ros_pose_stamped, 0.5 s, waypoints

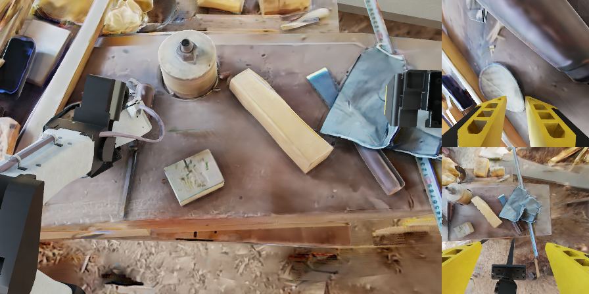R 270 -268 318, 46 2 -89, 1 -100 -1, 94. L 314 235 20, 38 27 -89, -73 -50 -46, 27. Camera -32 -10 927, 35 2 -94, 5 -100 0
right_pose: {position: {x: 0.2704, y: -0.2678, z: 0.3184}, orientation: {x: -0.972, y: -0.004, z: -0.235, w: 0.008}}
right_gripper: {position: 0.0940}
left_pose: {position: {x: 0.3144, y: 0.2347, z: 0.0196}, orientation: {x: -0.858, y: 0.454, z: -0.109, w: 0.213}}
left_gripper: {position: 0.0267}

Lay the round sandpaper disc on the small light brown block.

right_pose: {position: {x: 0.2705, y: -0.2678, z: 0.3186}, orientation: {x: -0.972, y: -0.004, z: -0.235, w: 0.008}}
left_pose: {position: {x: 0.3141, y: 0.2357, z: 0.0183}, orientation: {x: -0.859, y: 0.454, z: -0.108, w: 0.212}}
left_gripper: {position: 0.0000}
